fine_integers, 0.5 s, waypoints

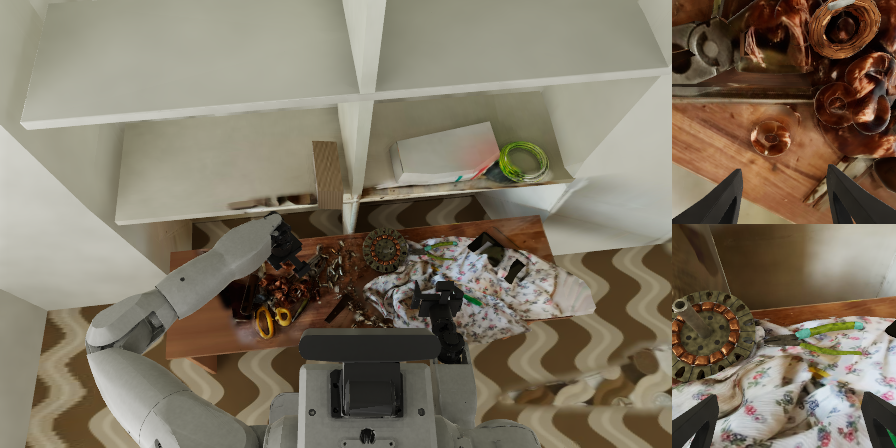R 442 -234 115, 92 3 -40, 1 -100 -4, 89. L 529 193 73, -4 -2 -100, -68 73 1, 51. Camera 37 50 1335, 44 -1 -90, 0 -100 1
44155,-23426,11549,-25963,118,-16997,8931,52889,19282,7337,11355,-28833,102,5131

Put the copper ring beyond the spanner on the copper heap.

44074,-23506,11359,-25976,120,-16978,8931,54369,19411,5442,11395,-28850,170,5266
